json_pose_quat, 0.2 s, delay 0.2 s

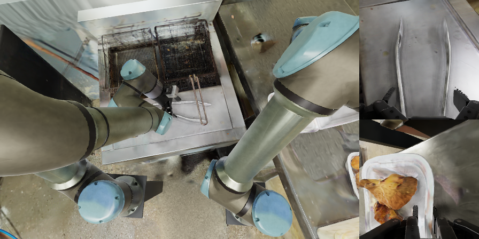R 463 -453 28, -61 -9 -79, 78 8 -62, 21. L 392 53 12, -6 -47 -88, -99 12 0, 87. Camera 75 0 759, 33 5 -94, 5 -100 -3
{"right": {"position": [0.463, -0.453, 0.028], "rotation": [0.210, -0.629, -0.705, 0.251], "gripper": 0.021}, "left": {"position": [0.392, 0.053, 0.012], "rotation": [0.182, 0.644, -0.726, 0.159], "gripper": 0.087}}

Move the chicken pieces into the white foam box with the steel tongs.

{"right": {"position": [0.472, -0.452, 0.039], "gripper": 0.027}, "left": {"position": [0.392, 0.054, 0.037], "rotation": [0.182, 0.645, -0.725, 0.159]}}
